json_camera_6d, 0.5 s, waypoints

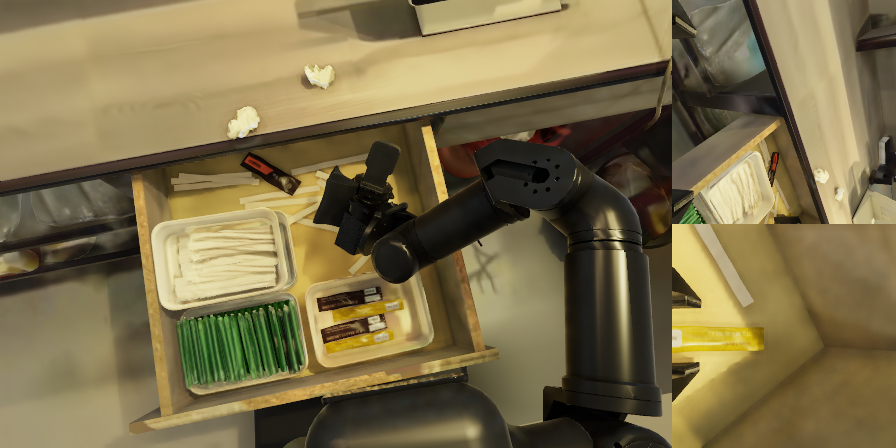R 77 -81 980, 20 -37 91, 93 35 -6, 40. L -503 160 572, 29 -63 72, 95 31 -10, 105. Camera 772, 0 -19 -98
{"right": {"position": [0.077, -0.081, 0.980], "rotation": [0.295, -0.858, -0.420, 0.934, 0.352, -0.063], "gripper": 0.040}, "left": {"position": [-0.503, 0.160, 0.572], "rotation": [0.157, -0.711, -0.685, 0.946, 0.308, -0.104], "gripper": 0.105}}

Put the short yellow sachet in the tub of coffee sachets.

{"right": {"position": [0.078, -0.081, 0.978], "rotation": [0.297, -0.857, -0.422, 0.933, 0.354, -0.061], "gripper": 0.000}, "left": {"position": [-0.503, 0.160, 0.572], "rotation": [0.157, -0.711, -0.685, 0.946, 0.308, -0.104], "gripper": 0.105}}
